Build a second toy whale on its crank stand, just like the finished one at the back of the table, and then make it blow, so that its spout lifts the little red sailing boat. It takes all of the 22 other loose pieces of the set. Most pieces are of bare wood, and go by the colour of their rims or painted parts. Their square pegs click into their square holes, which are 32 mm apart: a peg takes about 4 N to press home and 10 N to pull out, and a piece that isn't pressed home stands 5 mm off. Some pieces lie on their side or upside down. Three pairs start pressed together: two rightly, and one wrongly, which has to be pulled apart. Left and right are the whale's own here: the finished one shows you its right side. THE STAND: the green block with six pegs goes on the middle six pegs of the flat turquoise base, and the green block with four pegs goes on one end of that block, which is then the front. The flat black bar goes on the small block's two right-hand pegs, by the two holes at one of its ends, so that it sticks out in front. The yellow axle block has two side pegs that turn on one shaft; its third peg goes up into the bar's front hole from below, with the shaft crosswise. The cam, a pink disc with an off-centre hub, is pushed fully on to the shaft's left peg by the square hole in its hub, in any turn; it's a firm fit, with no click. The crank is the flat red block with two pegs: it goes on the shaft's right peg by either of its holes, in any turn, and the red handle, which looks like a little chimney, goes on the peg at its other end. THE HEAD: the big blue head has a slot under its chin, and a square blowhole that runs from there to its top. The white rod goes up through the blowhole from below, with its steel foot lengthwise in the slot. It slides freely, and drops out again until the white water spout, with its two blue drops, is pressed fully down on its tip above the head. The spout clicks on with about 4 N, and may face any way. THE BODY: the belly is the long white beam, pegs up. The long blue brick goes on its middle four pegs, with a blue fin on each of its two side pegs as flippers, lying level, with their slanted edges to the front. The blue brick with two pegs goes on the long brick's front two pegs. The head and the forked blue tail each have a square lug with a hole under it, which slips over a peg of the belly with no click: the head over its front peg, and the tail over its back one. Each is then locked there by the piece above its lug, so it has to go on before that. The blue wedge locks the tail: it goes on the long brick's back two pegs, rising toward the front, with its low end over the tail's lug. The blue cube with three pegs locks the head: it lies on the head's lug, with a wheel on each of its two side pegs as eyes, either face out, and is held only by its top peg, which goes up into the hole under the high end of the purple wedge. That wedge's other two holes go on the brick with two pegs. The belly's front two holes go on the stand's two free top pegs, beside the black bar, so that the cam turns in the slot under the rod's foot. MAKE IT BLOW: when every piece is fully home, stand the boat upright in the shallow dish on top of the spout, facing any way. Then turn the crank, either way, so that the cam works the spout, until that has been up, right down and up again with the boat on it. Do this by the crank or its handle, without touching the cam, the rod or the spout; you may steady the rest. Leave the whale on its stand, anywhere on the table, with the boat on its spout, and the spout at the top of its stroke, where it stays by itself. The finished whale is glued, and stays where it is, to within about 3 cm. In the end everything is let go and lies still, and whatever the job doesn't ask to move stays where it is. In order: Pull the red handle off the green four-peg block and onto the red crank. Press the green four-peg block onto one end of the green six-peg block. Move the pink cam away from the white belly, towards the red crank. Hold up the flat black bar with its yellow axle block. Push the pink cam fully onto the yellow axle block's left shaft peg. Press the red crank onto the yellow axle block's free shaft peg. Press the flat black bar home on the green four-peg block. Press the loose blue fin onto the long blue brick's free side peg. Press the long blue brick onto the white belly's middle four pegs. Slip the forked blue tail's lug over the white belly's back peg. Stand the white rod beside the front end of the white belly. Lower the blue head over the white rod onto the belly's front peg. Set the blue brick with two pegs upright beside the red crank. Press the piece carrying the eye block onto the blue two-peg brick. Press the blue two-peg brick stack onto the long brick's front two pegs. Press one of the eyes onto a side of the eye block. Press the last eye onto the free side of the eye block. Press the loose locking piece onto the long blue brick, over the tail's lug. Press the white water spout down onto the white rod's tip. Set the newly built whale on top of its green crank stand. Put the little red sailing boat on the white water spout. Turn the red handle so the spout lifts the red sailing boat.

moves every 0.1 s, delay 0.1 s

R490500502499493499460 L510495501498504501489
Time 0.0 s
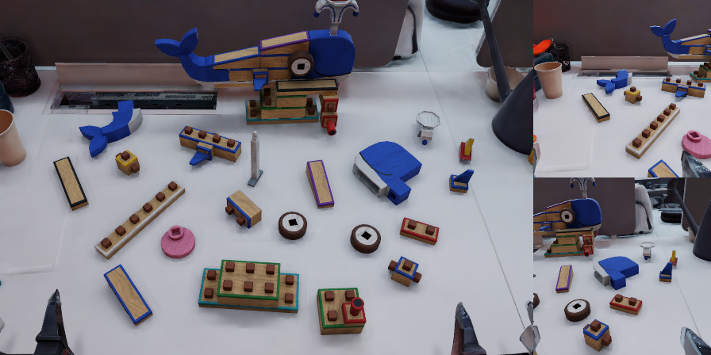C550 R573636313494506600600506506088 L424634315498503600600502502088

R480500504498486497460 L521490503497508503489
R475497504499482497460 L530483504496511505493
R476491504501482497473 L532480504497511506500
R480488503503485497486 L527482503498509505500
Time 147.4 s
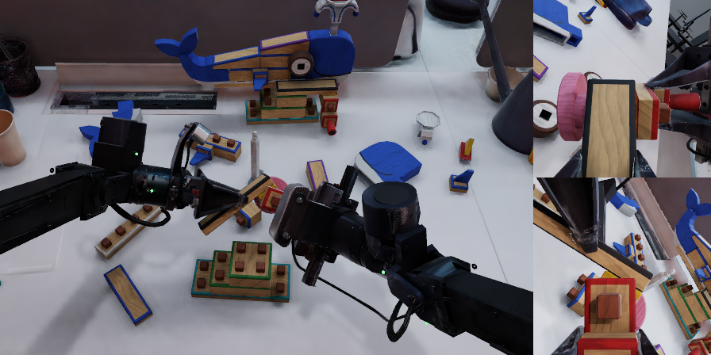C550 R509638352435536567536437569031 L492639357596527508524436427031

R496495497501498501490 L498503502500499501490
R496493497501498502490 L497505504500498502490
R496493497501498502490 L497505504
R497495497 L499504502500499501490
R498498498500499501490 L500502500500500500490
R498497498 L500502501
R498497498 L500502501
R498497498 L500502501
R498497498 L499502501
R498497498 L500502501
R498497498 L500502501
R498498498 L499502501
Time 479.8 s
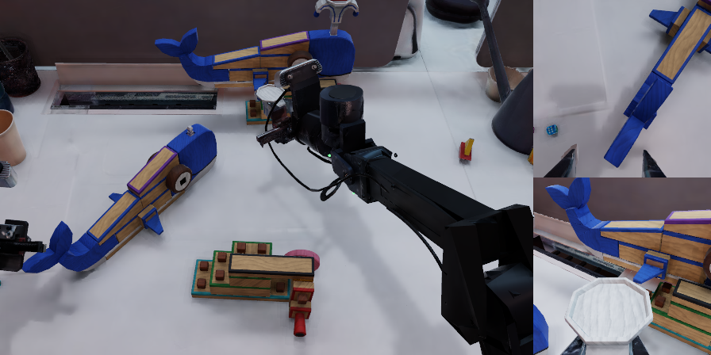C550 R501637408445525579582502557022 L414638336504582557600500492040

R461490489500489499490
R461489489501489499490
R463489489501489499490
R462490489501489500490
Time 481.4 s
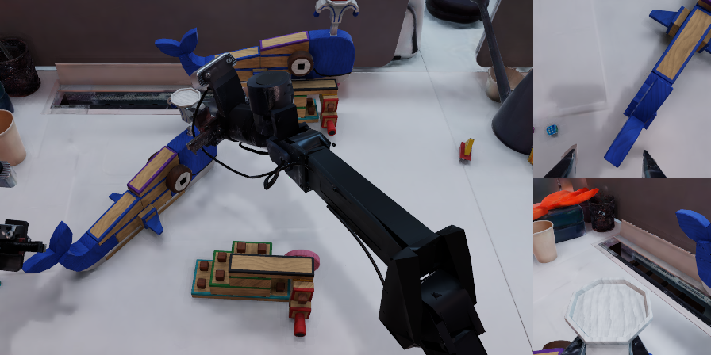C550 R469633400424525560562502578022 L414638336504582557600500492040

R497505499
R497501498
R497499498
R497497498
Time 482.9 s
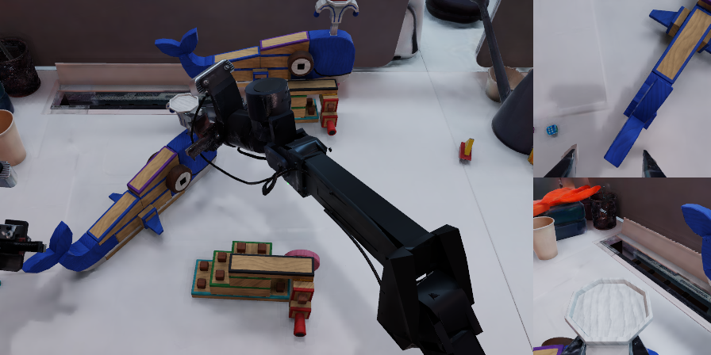C550 R468636399423524559561501579022 L414638336504582557600500492040

R502502500503500504490
R502496500502500503490
R501494499
R500494500
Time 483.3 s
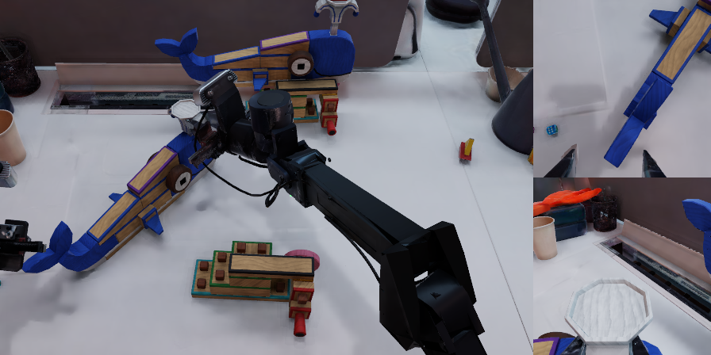C550 R469638399422521559561500579022 L414638336504582557600500492040

R501496500
R501498500
R501500500
R501502500
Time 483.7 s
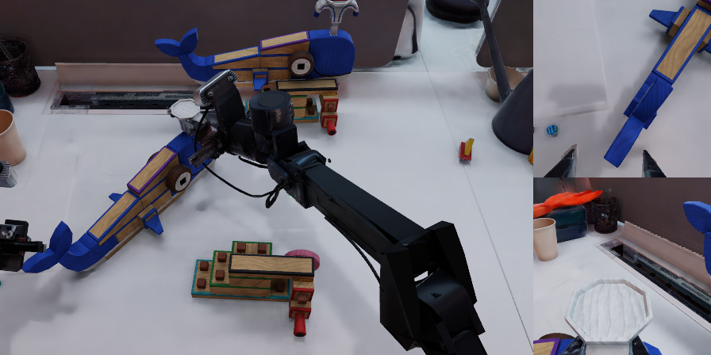C550 R469638399422520559561500579022 L414638336504582557600500492040

R501503500
R501504501
R500503501
R501504501
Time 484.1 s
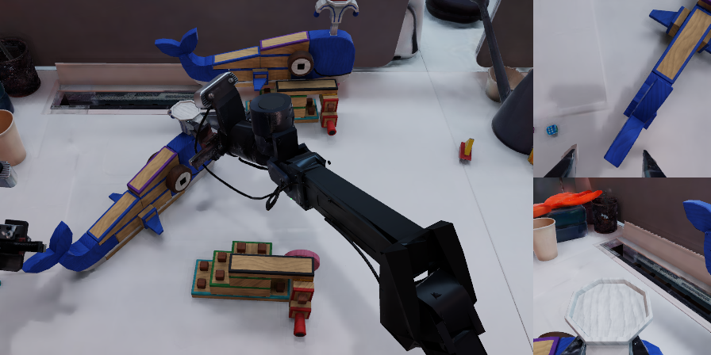C550 R469639399422519560561500579022 L414638336504582557600500492040

R501504501
R501504501
R501504501
R501504500
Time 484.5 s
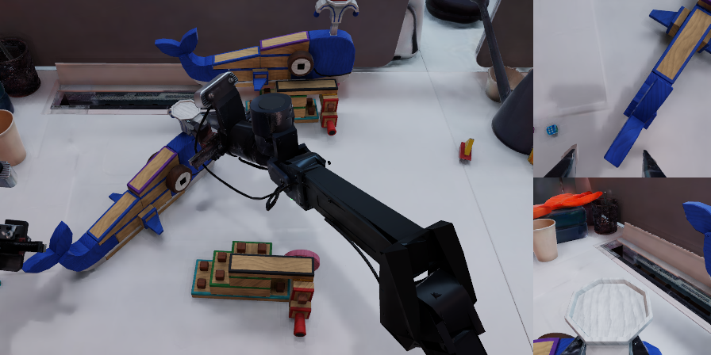C550 R469639399422519560561500579022 L414638336504582557600500492040

R501504500
R500503500
hold
hold
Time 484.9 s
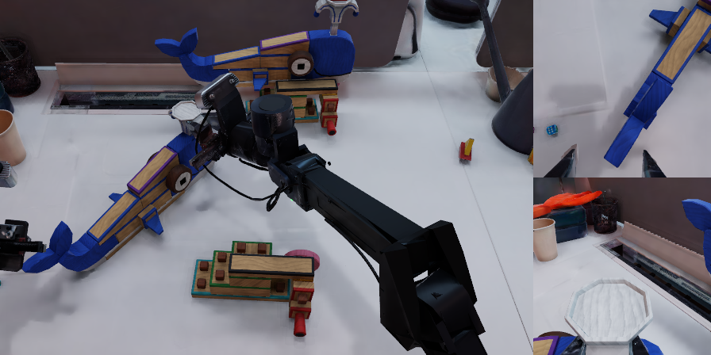C550 R469639399422519560561501579022 L414638336504582557600500492040

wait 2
R501516500496500498490
R501531499492500496490
R502541497490500495490
R504549496488501493490
R504550496487501492490
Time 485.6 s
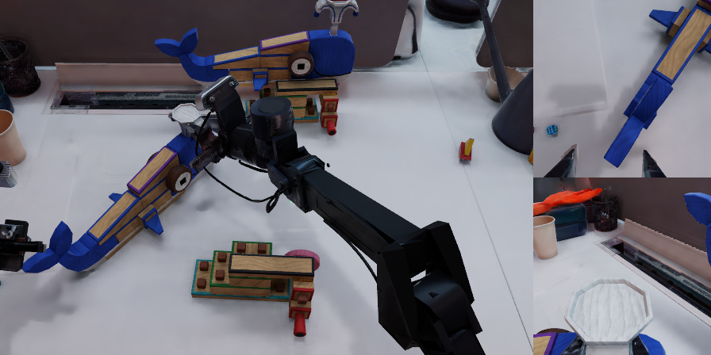C550 R469641399422519559561502580022 L414638336504582557600500492040

R505555495486501491490
R505554494486501491490
R505552494486501491490
R504537495490501494490
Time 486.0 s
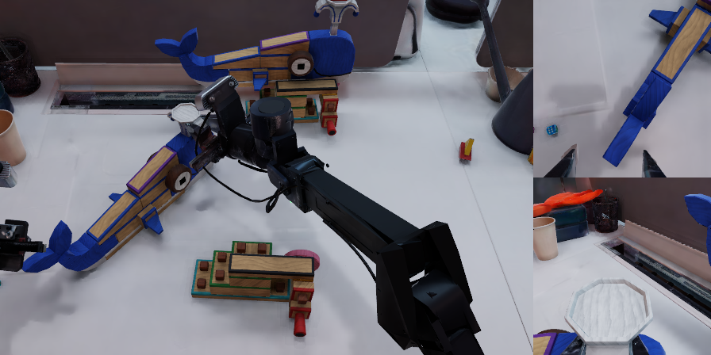C550 R468641399421519559560501580022 L414638336504582557600500492040

R503522496493501496490
R502509498496501498490
R501496499499500499490
hold
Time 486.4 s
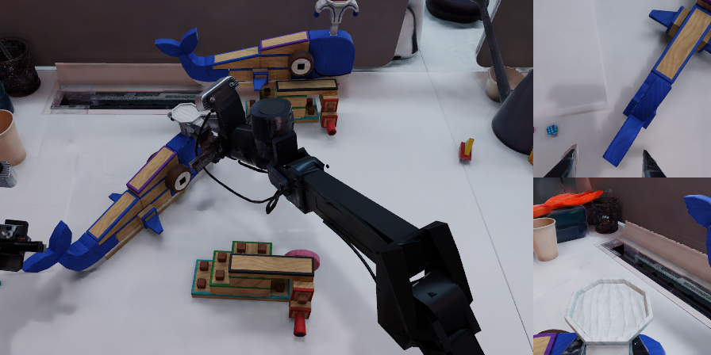C550 R468641399421518559560501580022 L414638336504582557600500492040

hold
hold
hold
hold
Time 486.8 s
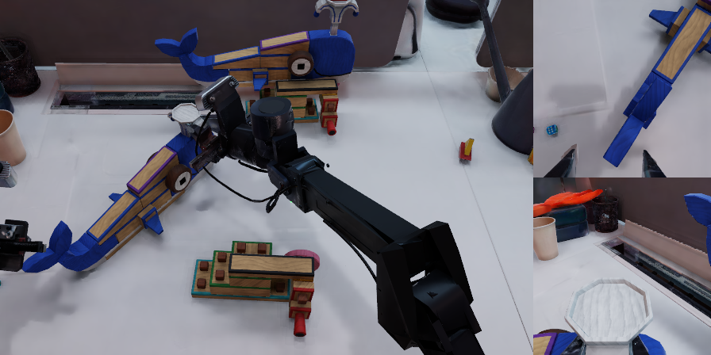C550 R469641399422519559560502580022 L414638336504582557600500492040

hold
hold
hold
R500500500500501500514
